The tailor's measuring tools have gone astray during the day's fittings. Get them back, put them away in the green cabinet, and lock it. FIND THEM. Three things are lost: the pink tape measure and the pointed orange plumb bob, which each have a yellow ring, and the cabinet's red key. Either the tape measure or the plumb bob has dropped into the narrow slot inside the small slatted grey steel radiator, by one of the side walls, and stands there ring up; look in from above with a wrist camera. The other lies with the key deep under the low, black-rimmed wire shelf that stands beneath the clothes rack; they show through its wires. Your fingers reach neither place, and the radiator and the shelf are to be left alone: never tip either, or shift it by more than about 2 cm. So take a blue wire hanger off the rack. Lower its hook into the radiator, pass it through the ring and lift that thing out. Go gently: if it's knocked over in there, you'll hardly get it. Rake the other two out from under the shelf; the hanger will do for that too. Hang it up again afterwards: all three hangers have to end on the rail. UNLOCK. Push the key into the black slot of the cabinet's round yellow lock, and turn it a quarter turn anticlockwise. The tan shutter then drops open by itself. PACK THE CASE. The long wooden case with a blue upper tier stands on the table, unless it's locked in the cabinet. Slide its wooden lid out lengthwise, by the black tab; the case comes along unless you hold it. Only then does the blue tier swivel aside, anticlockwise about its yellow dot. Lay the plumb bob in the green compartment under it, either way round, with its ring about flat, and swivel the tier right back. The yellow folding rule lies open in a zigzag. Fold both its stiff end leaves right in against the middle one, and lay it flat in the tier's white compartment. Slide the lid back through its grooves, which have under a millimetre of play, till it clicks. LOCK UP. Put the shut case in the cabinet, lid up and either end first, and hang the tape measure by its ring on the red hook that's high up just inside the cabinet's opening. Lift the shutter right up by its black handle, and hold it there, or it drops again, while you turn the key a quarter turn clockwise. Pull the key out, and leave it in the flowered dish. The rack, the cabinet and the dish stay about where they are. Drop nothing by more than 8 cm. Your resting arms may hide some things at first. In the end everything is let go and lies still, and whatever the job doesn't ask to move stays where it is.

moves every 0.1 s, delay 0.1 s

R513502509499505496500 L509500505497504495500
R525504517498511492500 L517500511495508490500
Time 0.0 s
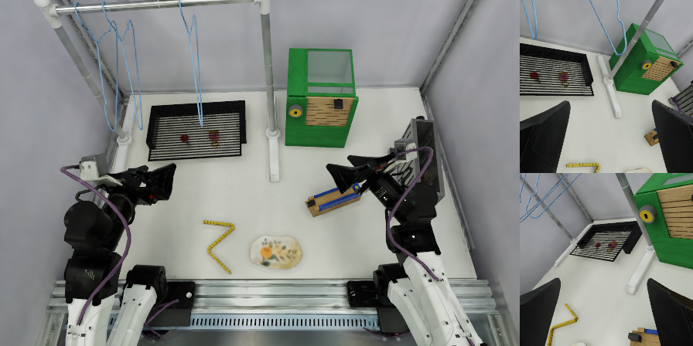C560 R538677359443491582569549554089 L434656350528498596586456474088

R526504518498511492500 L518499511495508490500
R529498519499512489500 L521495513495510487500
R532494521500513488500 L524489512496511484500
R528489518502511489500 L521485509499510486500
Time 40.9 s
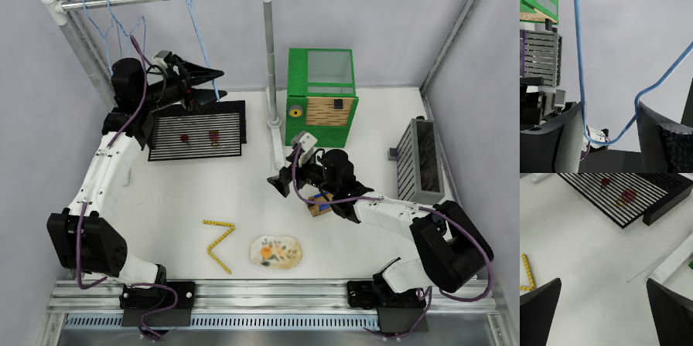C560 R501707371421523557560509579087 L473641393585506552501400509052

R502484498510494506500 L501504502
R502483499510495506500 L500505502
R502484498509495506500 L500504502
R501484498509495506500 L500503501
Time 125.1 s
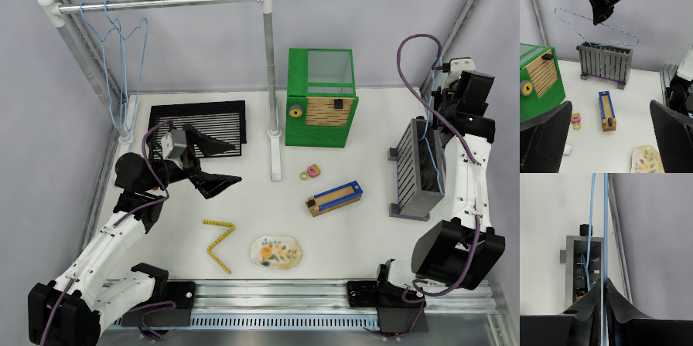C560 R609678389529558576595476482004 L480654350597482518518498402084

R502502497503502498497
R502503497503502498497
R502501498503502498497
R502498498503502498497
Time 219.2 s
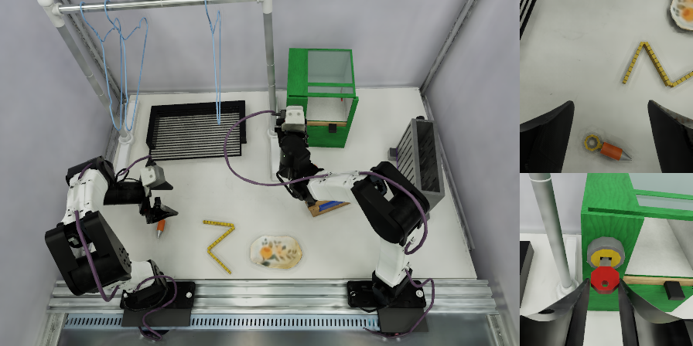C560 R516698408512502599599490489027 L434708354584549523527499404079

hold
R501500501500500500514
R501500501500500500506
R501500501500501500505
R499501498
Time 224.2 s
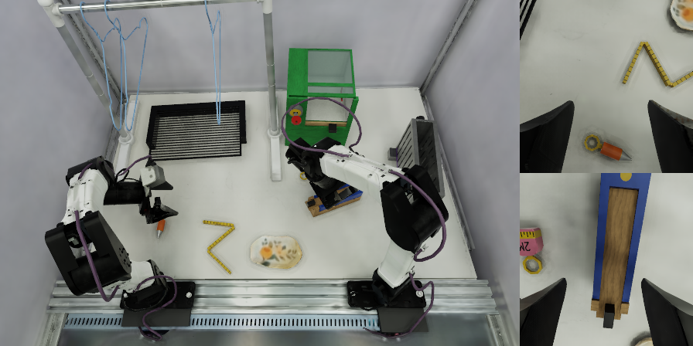C560 R538729362542588523542504409076 L434708354584549523527499404079

R507501489493507500500
R508500490494505499500
R508498491495504498500
R508496492496504498500
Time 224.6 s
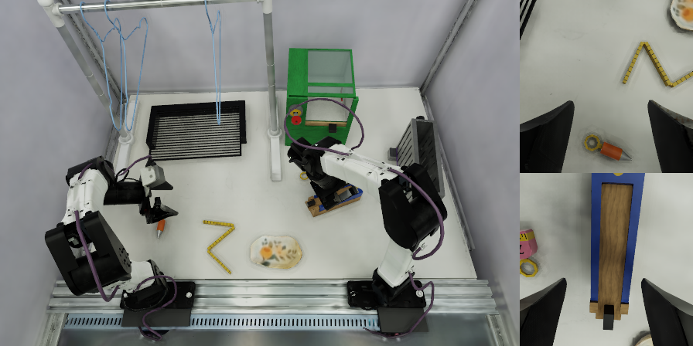C560 R538731362540590519537503407076 L434708354584549523527499404079

R508496492496504498500
R507496492496503498500
R506498493497502499500
R504499495
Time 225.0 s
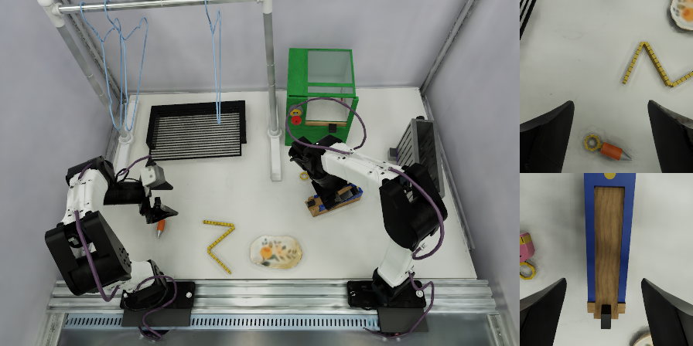C560 R539730361541590517535501406076 L434708354584549523527499404079

R502500497
hold
hold
hold
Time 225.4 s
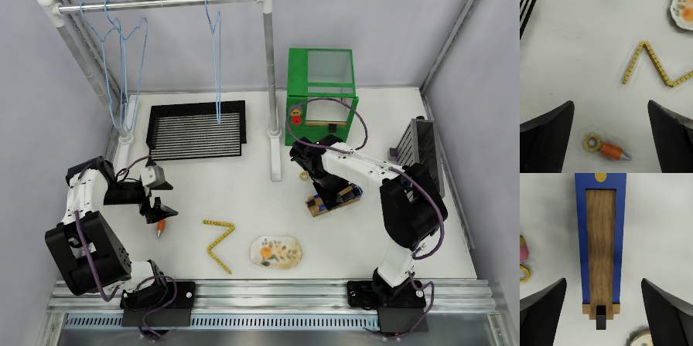C560 R540730360542590514534499406076 L434708354584549523527499404079

hold
R505510503
R509519505
R512525506501500500500
R508522505
R505520506
R504518507
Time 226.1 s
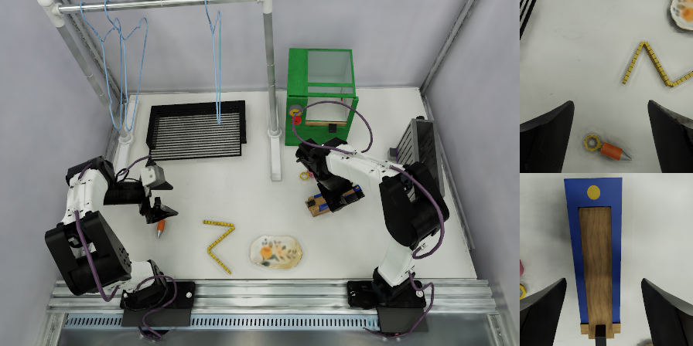C560 R543734361542590513531499405076 L434708354584549523527499404079

R506519505
R506518504
R506517504500498499495
R505516503
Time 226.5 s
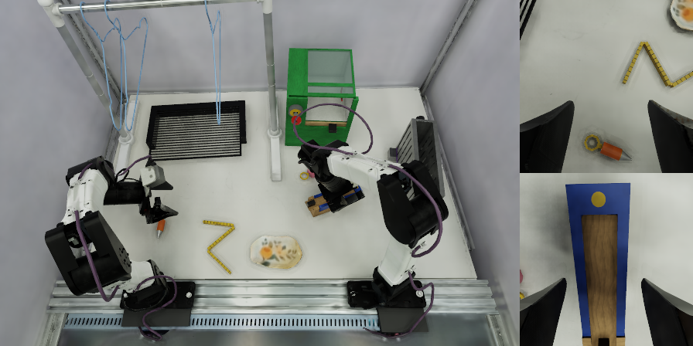C560 R544738362541590514531500405076 L434708354584549523527499404079

R505516502
R506516502499497498500
R504513501499497498500
R504510501500497498500
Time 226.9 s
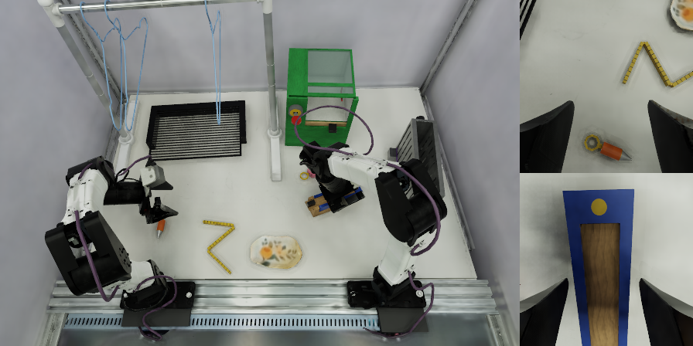C560 R545741362541590513531500405072 L434708354584549523527499404079

R503507500
R503506500
R503505500
R503505500
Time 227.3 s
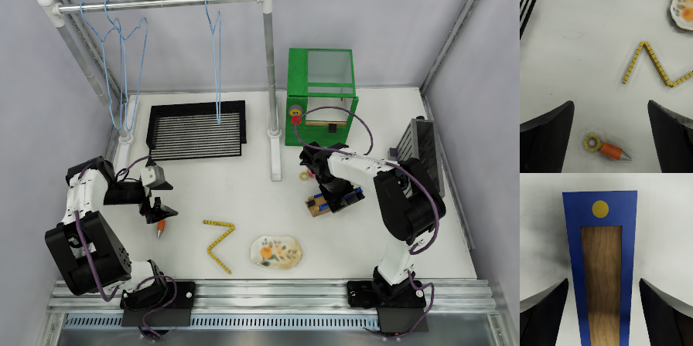C560 R545742363541590514531500405072 L434708354584549523527499404079

R503505500
R503503501
R502501502
R502500501
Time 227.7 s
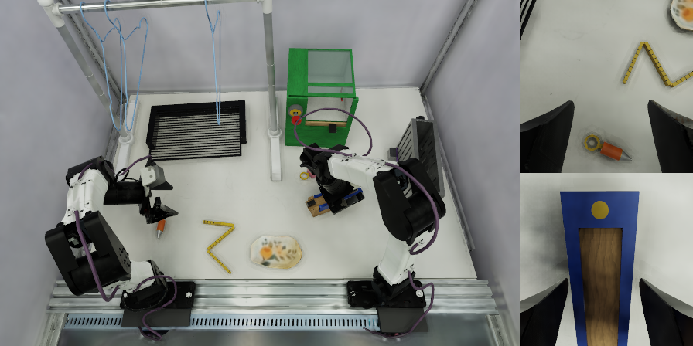C560 R546743362541590514533500406072 L434708354584549523527499404079

R502500501500500499460
R502500500500500500460
R501500500500501500460
R501500499499501500460
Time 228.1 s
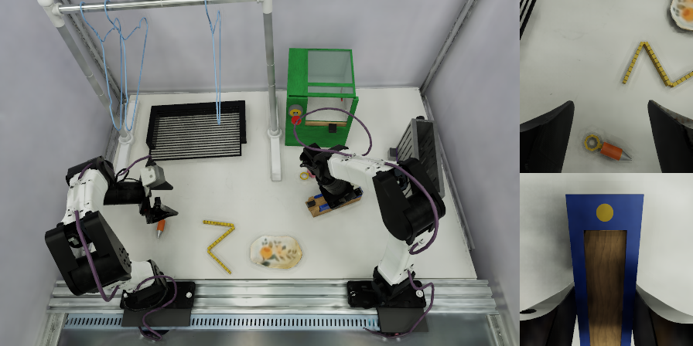C560 R546743363542590515534500406046 L434708354584549523527499404079

R501500499499500500460
R501500499499500500460
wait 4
R494480501499496500490
R487460503499492501490
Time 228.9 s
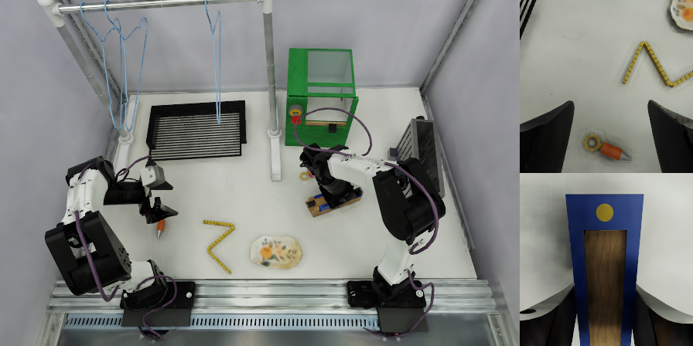C560 R546743363542590515534500406046 L434708354584549523527499404079

R475449504499485502490
R464444506500479504490
R456452501500473505490
R455459496500471505490
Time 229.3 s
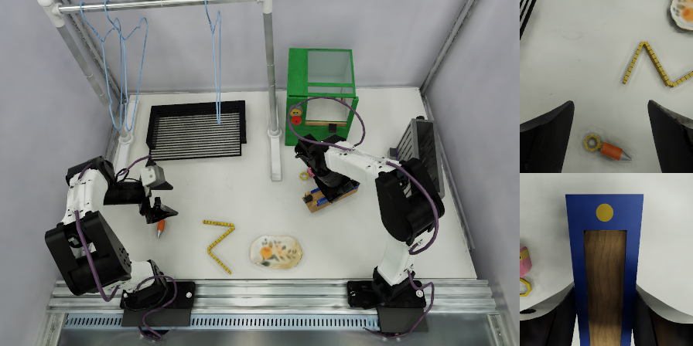C560 R541734364541590517545497411046 L434708354584549523527499404079

R455467494500471505490
R454471495500471506490
R452474496501470507490
R450477497502470507490
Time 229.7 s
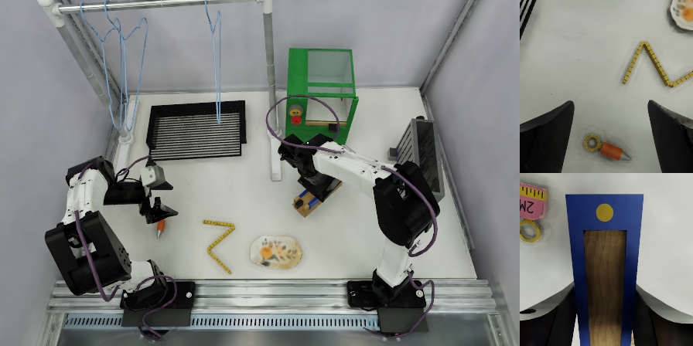C560 R531729362535590524568493427046 L434708354584549523527499404079

R449480496502470507490
R446482497503470508490
R444483499503470509490
R444486499502470509490
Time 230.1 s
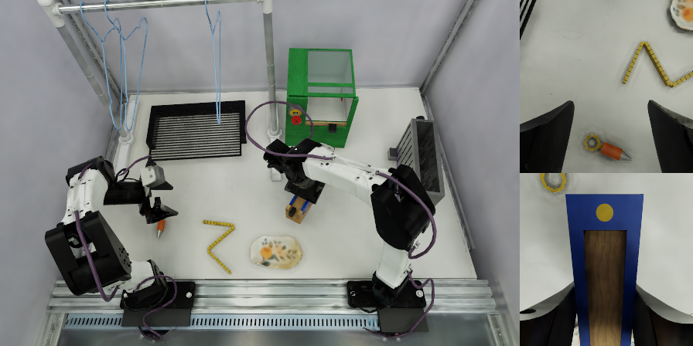C560 R521727358527591530586491449046 L434708354584549523527499404079

R444487499502470508490
R443488498501470508490
R443487497501469508490
R443486497501469509490
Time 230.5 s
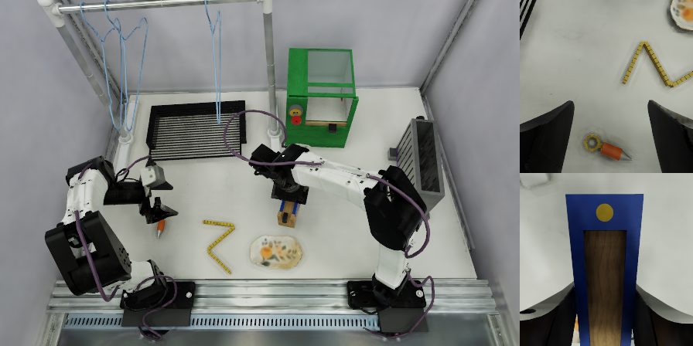C560 R511727355518592534596490475046 L434708354584549523527499404079

R445486497501469509490
R445485496501469509490
R445485497500469509490
R445484497500469509490
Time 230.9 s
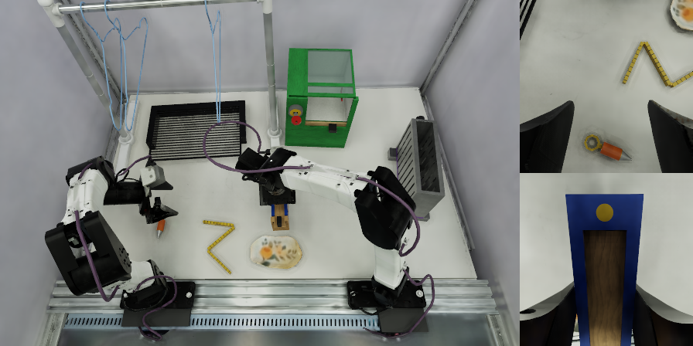C560 R502727353509594534599490502046 L434708354584549523527499404079

R446484497500468509490
R447484497500468509490
R448484497499468510490
R448484498499468510490
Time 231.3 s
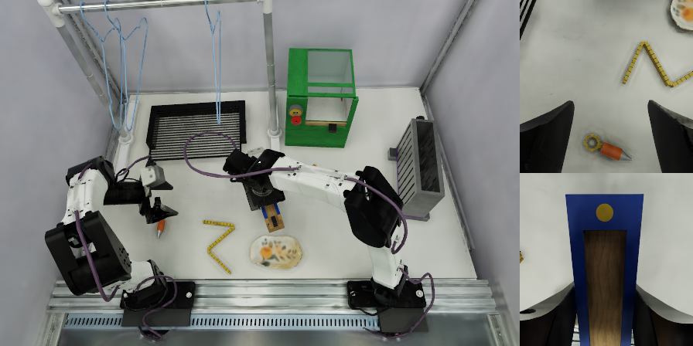C560 R495727352501595532596490526046 L434708354584549523527499404079

R449483499499468510490
R450483500499467510490
R451483500499467511490
R453483500498467511490
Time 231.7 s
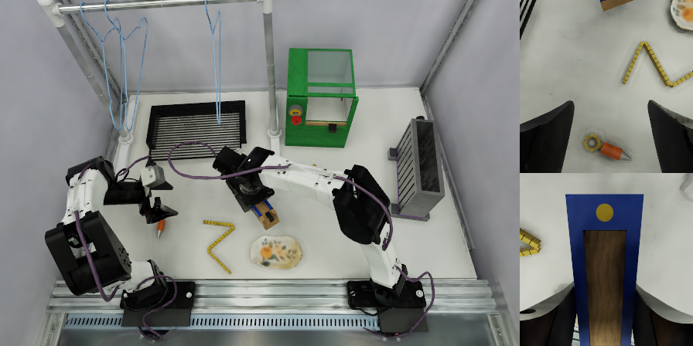C560 R486727353492596526583492555046 L434708354584549523527499404079

R455483501498467511490
R456483502498466511490
R459484502499466511490
R461485503498467511490
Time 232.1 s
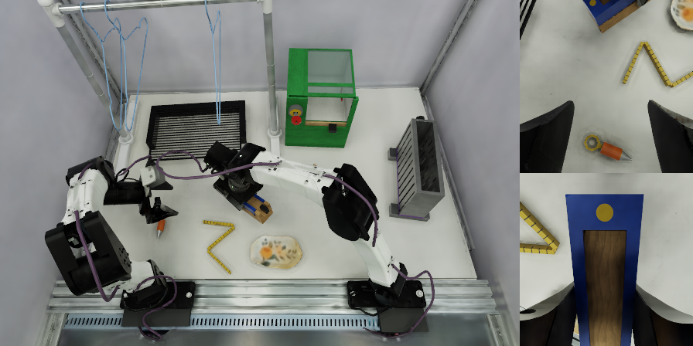C560 R480727355484597520568496574046 L434708354584549523527499404079

R462486504499467512490
R462486505499467513490
R463488505500467514490
R462489506500467514490
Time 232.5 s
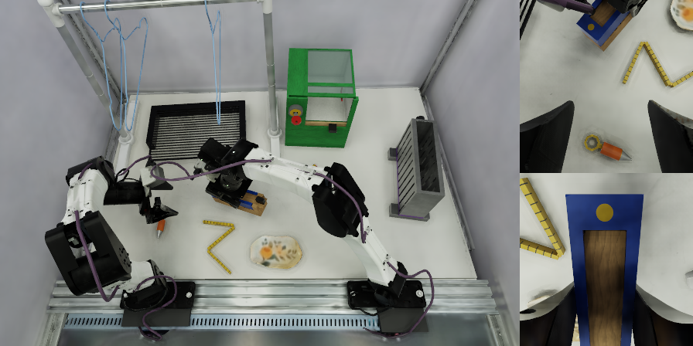C560 R474729358477597511541499591046 L434708354584549523527499404079

R461493506500467516490
R460497505501467517490
R464504502501471517490
R464505502502476517490
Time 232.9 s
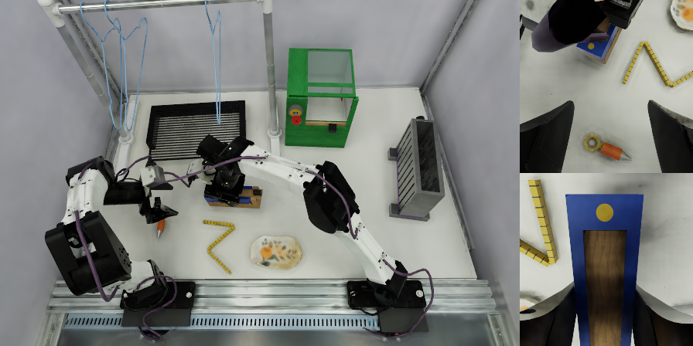C560 R470734361472596502515503599046 L434708354584549523527499404079

R464504503502481518490
R467504501502485516490
R471501499501489514490
R473497497500492513490
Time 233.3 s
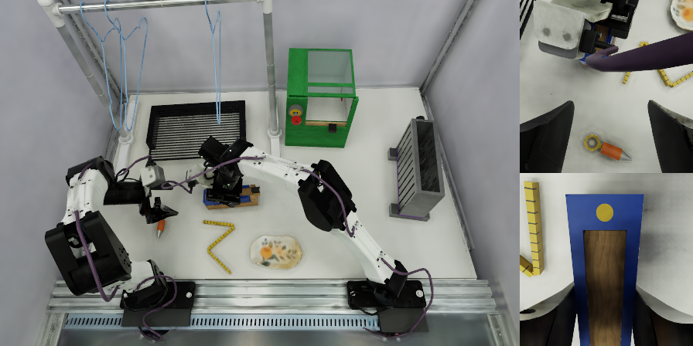C560 R468739363467594498500502600046 L434708354584549523527499404079

R474494497500494513490
R476496496499496512490
R478498495499496511490
R479500495498497510490
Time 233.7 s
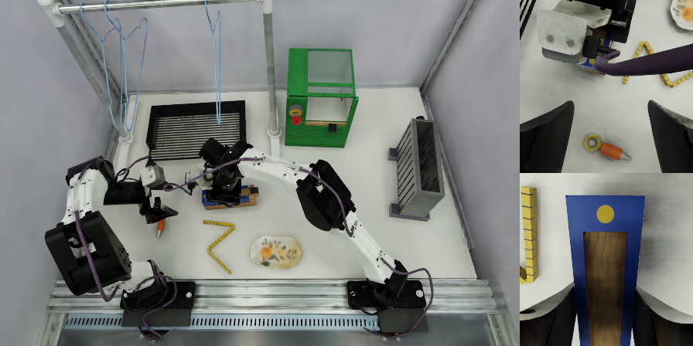C560 R466741364465594498496501600046 L434708354584549523527499404079

R481501494498497509490
R482503493498497508490
R482506493498497508490
R483505493498497508490
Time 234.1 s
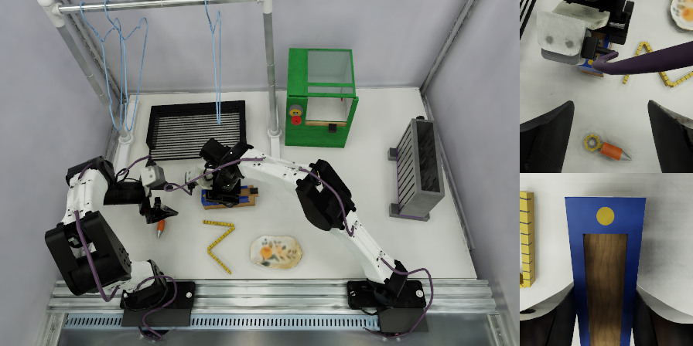C560 R465742364463593498496500600046 L434708354584549523527499404079

R484504492498497507490
R484502492498497507490
R484502492498497507490
R484502492498497507490
R484502492498497507490
R484502492498497507490
R484502492498497507490
R484502492498497507490
R484502492498497507490
R484502492498497507490
R484502492498497507490
R484502492498497507490
R487502493498498505490
R491502495499499504490
R494502497499499503490
R498501498499499501490
R497501497
R496501496
R496501495
R495501495
R495501495
R495501495499499502529
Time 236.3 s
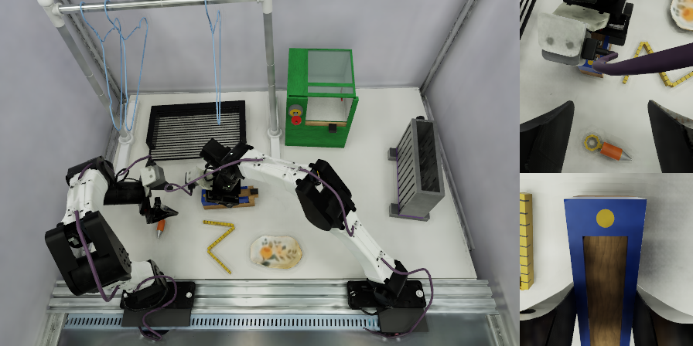C560 R465743365462593498496500600046 L434708354584549523527499404079

R496501495499499502529
R497501496499499501528
R496499499
R494496500
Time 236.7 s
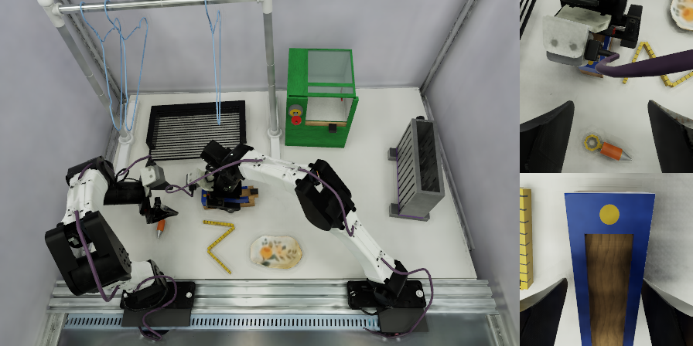C560 R466744364463593498495501600074 L434708354584549523527499404079

R494495500
R494494501500500503500
R502481501500500503500
R509468501500500503500
R510468501
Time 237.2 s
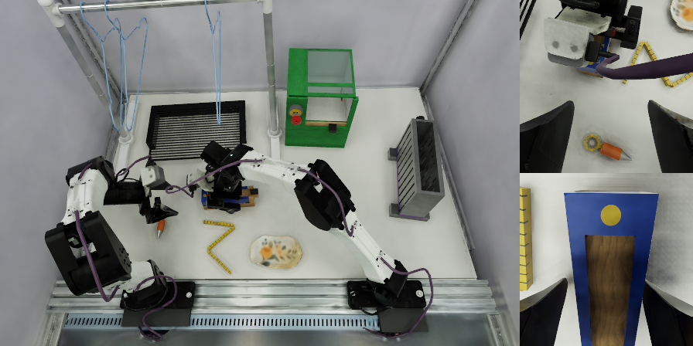C560 R466745364464593497495501600074 L434708354584549523527499404079

R515458501501500504500 L507502499496504506500
R519449503501500507500 L513505498493508511500
R519453504500501513500 L518506498491510517500
R517460507498502518500 L514505502491510520500
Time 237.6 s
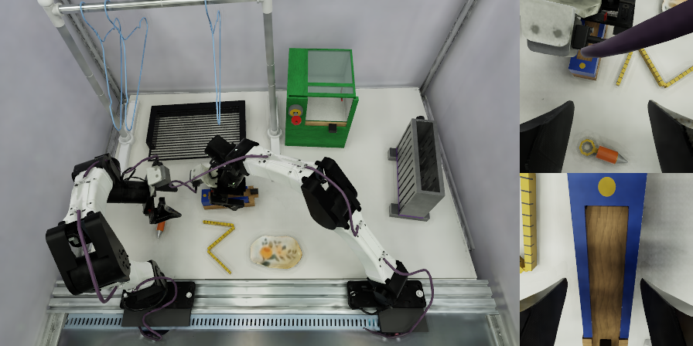C560 R469740364463593497495502600074 L436709353584551518523496403079

R512469509498503523500 L510504506493507523500
R505475512498502528500 L508505508494505525500
R502475510500501531500 L508507510494503527500
R501470510501501533500 L507508512496501528500
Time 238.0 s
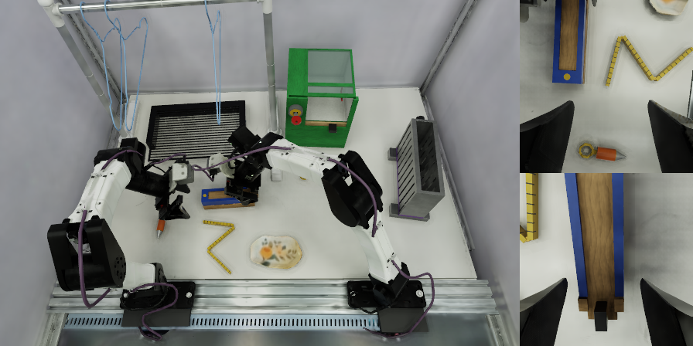C560 R477736366451587494500507600074 L444711351575566501509491401079

R503465508503500535500 L505509517498499528500
R506461508505499536500 L504511520500498529500
R512461503506498536500 L502512524502497529500
R517461500507497536500 L502512527505497529500
